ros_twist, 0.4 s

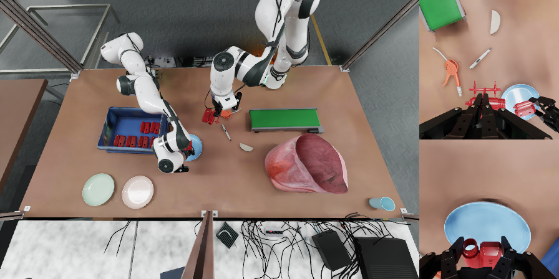R 597 -143 73, -42 8 -90, 7 -99 -11, 66. L 449 63 317, 0 0 -100, 95 -32 0, 4. Camera 869 24 1056, -34 -1 -94, 0 100 -2

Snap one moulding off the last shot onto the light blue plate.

right_twist: {linear: {x: -0.001, y: -0.001, z: -0.055}, angular: {x: 0.01, y: -0.01, z: 0.01}}
right_gripper: {position: 0.025}
left_twist: {linear: {x: 0.002, y: -0.002, z: -0.001}, angular: {x: -0.01, y: -0.01, z: 0.00}}
left_gripper: {position: 0.000}
